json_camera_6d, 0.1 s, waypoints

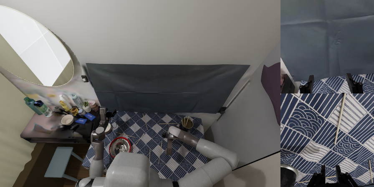R 225 381 1106, 0 44 90, -98 -16 8, 23. L -259 148 1134, 14 -55 82, 99 9 -11, 70. Camera 1183, -3 -66 -75
{"right": {"position": [0.225, 0.381, 1.106], "rotation": [-0.178, 0.882, -0.436, -0.984, -0.161, 0.077], "gripper": 0.023}, "left": {"position": [-0.259, 0.148, 1.134], "rotation": [0.014, -0.831, -0.556, 0.990, 0.090, -0.110], "gripper": 0.070}}

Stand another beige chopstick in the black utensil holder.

{"right": {"position": [0.195, 0.438, 1.143], "rotation": [-0.262, 0.729, -0.632, -0.965, -0.179, 0.194], "gripper": 0.022}, "left": {"position": [-0.259, 0.148, 1.134], "rotation": [0.014, -0.831, -0.556, 0.990, 0.090, -0.110], "gripper": 0.070}}
